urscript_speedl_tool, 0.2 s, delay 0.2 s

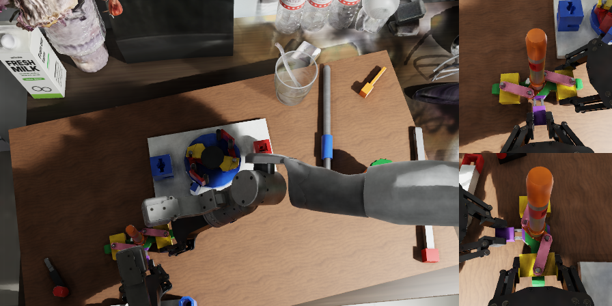R -127 957 154, -69 70 -18, -25 1 97, 45. L -158 946 94, -18 71 69, 97 1 24, 18. Camera 1042, 0 95 32, 100 0 0

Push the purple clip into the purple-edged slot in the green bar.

speedl(in_tool([0.000, 0.000, 0.000, 0.00, 0.00, 0.00]), a=5) # right
rq_move(139) # right
speedl(in_tool([0.014, 0.001, 0.015, 0.00, 0.00, 0.00]), a=5) # left
rq_move(246) # left
